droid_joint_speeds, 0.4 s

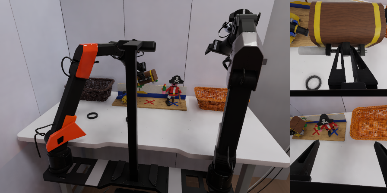R joints -10 86 -114 62 21 4, 314 -321 354, 81 21 -56, 7 -96 -25, 94. L joints -41 115 -116 42 9 -39, 403 32 209, 62 -35 -70, -7 -91 40, 12. Camera -556 -117 520, 90 13 -41, 14 -99 1

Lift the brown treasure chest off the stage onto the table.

[0.00, 0.00, 0.00, 0.00, 0.00, 0.00, 0.00, -0.14, -0.13, 0.43, -0.22, -0.28, 0.12, 1.00]
